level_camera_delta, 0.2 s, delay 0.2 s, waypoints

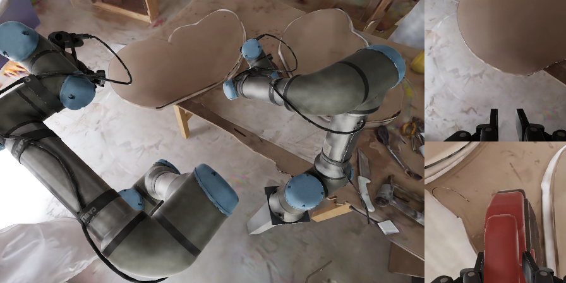R 236 831 857, 32 79 53, 83 -50 24, 42. L -400 560 513, -1 89 47, 99 -4 10, 22. Camera 965, -2 89 46, 100 2 0

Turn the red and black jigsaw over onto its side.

R480520495506500480501 L500500500500500500499
